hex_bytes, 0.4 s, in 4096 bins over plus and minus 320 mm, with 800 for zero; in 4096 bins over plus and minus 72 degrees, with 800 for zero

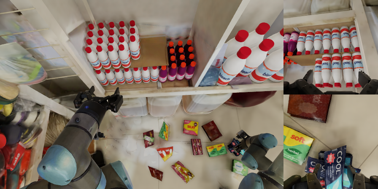R 572 1184 78, 0 100 0, 82 0 58, 55. L -167 523 233, 11 54 84, -99 1 13, 88. Camera 1253, -6 93 37, 100 7 0

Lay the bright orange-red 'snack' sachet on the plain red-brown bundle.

80E7E37937FE800804001800800800800800800000
